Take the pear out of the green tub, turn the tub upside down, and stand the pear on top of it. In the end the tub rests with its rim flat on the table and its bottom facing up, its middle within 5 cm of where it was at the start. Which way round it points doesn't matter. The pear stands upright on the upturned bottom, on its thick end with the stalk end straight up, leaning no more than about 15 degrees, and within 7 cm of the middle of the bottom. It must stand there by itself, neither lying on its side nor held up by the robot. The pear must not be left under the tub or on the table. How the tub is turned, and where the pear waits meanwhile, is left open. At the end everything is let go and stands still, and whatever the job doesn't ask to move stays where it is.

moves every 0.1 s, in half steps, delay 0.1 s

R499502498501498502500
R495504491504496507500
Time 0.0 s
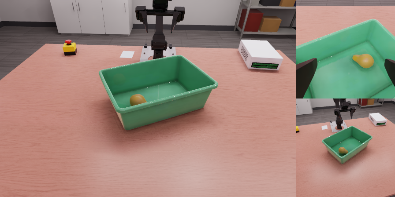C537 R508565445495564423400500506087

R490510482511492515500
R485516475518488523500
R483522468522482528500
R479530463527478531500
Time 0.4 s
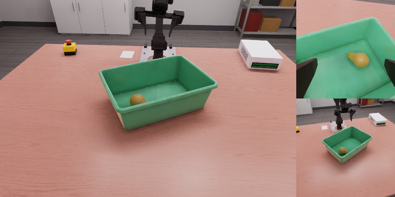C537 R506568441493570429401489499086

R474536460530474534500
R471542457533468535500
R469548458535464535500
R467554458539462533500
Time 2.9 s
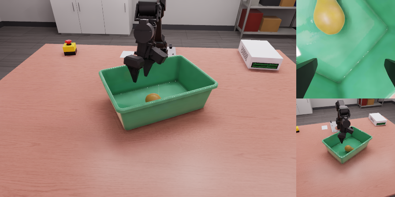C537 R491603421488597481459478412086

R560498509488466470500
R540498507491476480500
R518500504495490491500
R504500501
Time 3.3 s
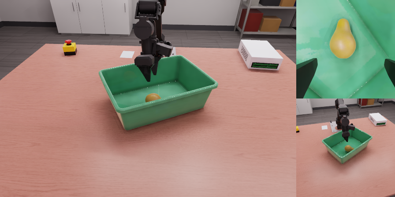C537 R501602422509596474472478407086

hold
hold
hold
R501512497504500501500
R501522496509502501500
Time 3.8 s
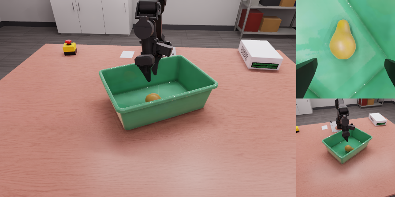C537 R502603422509596474472477407086

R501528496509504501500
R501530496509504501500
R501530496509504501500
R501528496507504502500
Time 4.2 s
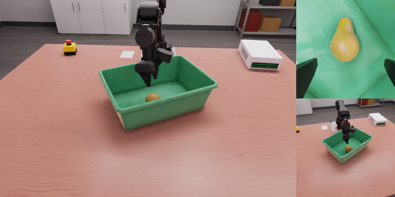C537 R502608422508598480470483406086

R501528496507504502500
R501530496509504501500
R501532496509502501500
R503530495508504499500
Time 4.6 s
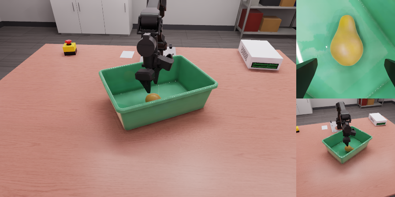C537 R502614421506599485468488406086

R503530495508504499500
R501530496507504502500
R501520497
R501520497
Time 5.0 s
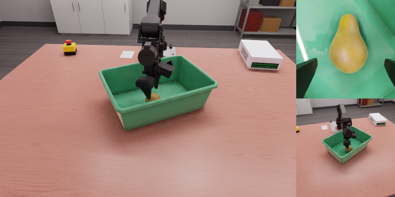C537 R502619420506599490466492406086

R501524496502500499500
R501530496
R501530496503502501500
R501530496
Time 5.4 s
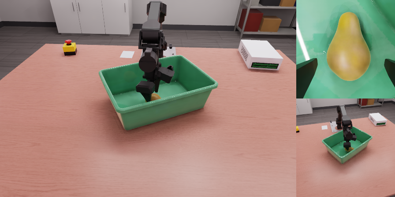C537 R502624419505599491466493406086

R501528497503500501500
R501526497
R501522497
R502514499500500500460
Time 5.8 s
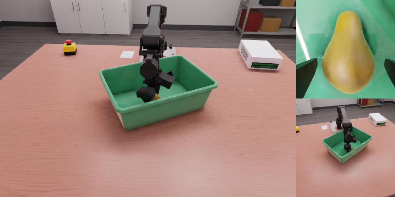C537 R503629419505600492465494406086

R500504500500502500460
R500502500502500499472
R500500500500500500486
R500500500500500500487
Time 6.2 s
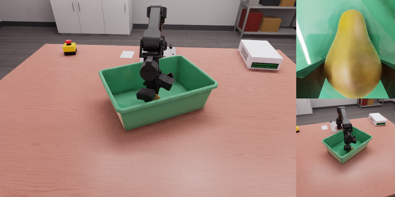C537 R503631419505600492465494407057

R500502500500500500488
R499498498500500500488
R499472503
R496442508
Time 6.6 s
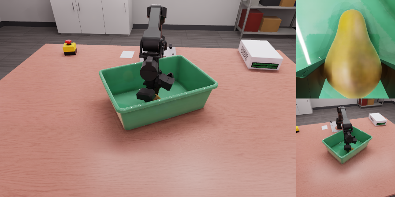C537 R503630419505600492465494407057

R487418523496506499490
R477410537492512501490
R469416553491518503490
R467420560491520503490
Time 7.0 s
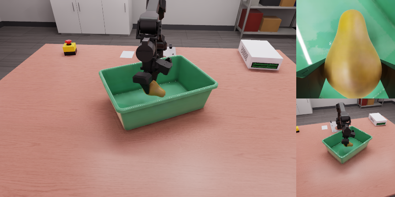C537 R499614424504599489460491409057

R465424565490522501490
R463424565490522501490
R464422563488522502490
R464422563489522504490
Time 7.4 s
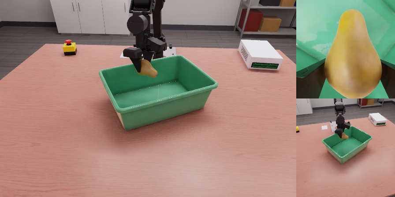C537 R492598437500598481447484417057

R465424565489522504490
R465424565491522503490
R463424565490522501490
R464422563488522502490
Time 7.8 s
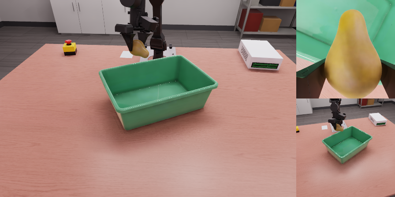C537 R485583449494596474436477427057

R469432557490520501490
R472438549491516503490
R486466528494510502490
R496490508
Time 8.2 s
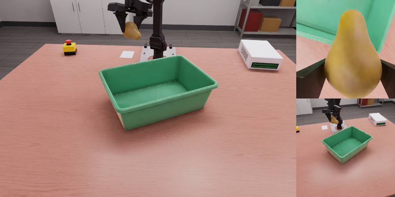C537 R478569460489594469427471438057

hold
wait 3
R496504501502502499490
R485518505503514495490
R470540512504528492490
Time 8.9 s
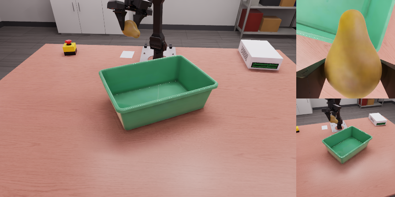C537 R478570460489594469426471440057

R458560520505542490490
R451576531506554487490
R447588543506564487490
R447598556506568487490
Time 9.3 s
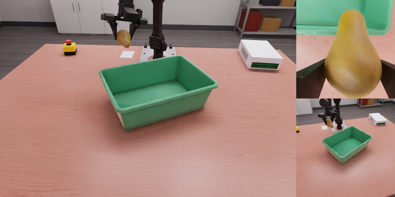C537 R469582466487596477409480465057

R452604565508572487490
R461606572508572487490
R473604577506572487490
R484596577505566490490
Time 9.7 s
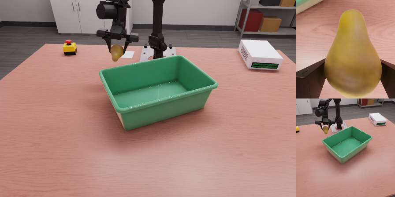C537 R461603479487599489401489513057

R493584572506560492490
R500570563504550494490
R503552547503538497490
R503530528501522497490
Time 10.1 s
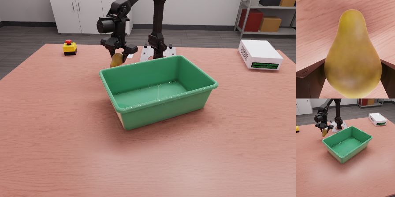C537 R460619493490599498414492550057

R499510511502508499490
hold
hold
hold
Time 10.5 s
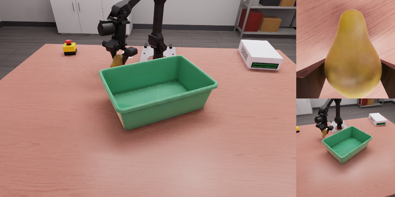C537 R460622495490599499417492555057

hold
R500512500
R500524500
R502530499
R503530501
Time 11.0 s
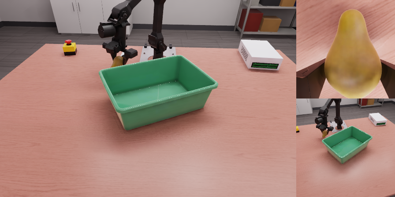C537 R460624495490599499417492555057

R500520500
R500516500
R500516500
R500510500500500500524
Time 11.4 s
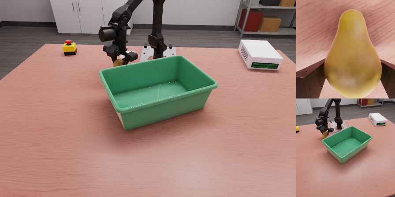C537 R460629495490599499417492555057

R500504500500500500524
R500500500500500500517
hold
hold
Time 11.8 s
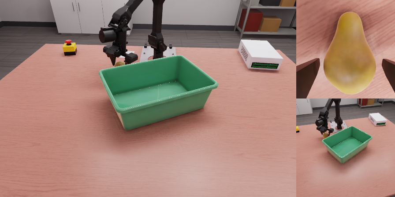C537 R460629495490599499417492555079

hold
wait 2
R504474501
R507448502
R506422500498492501500
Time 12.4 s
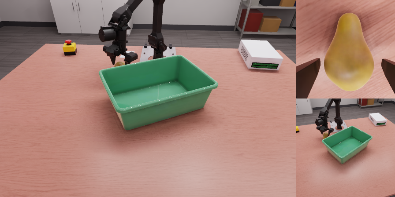C537 R460626495490599499417492555079

R509412503498486501500
R504424499497476503500
R504444499497468503500
R502452499496464506500
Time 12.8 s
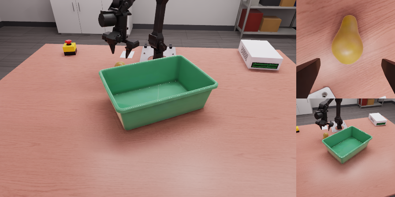C537 R461611496489599497411491545079

R500452500496464506500
R500452500496466506500
R501452497495466504500
R502458499497470503500
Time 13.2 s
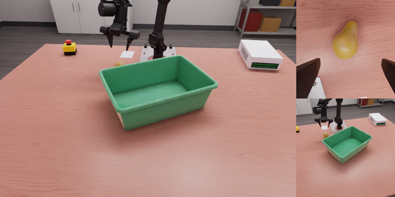C537 R461602496487599491403489522079

R499464498497474503500
R500480500499486503500
R502492499498494501500
hold
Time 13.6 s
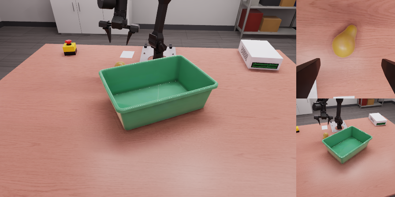C537 R461596495487598487401488508079

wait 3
R499498492500496500500
R495494474501484502500
R492488446499468504500
R493484416496452508500
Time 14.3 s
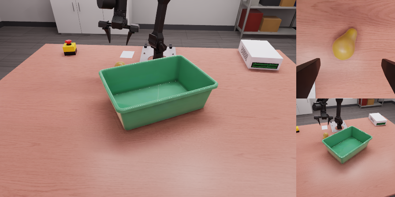C537 R461595492487598486401487501079

R497482391494438508500
R508482368495426510500
R523484349494416513500
R542486336492410515500
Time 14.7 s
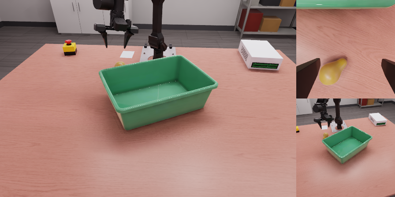C537 R461592469490597477411481458079

R563492329491406516500
R586498330489406516500
R607506335486406515500
R624510348486408515500
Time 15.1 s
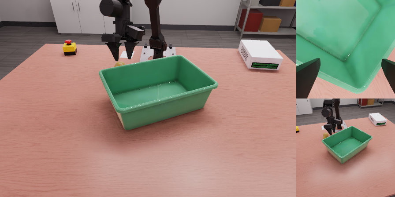C537 R476591435499594467457470415079

R634514366486414515500
R635518387486424515500
R628520410487434513500
R609518434489444510500
